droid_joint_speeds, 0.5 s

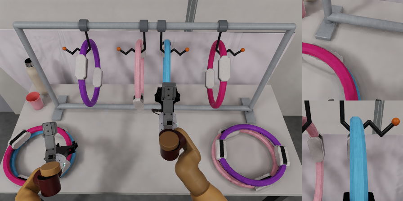R joints 33 4 -36 -104 27 38 -48, 604 -64 320, 99 -5 -9, -5 -100 0, 22. L joints 3 58 9 -117 -82 31 44, 488 347 105, 77 12 -62, 15 -99 -1, 55. Camera 1 1 1008, 62 -1 -79, -2 -100 -1

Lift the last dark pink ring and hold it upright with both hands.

[0.02, 0.04, -0.03, 0.00, 0.07, -0.03, -0.04, 0.48, -0.05, -0.09, 0.19, 0.23, 0.24, -0.12, -0.22, 0.20]
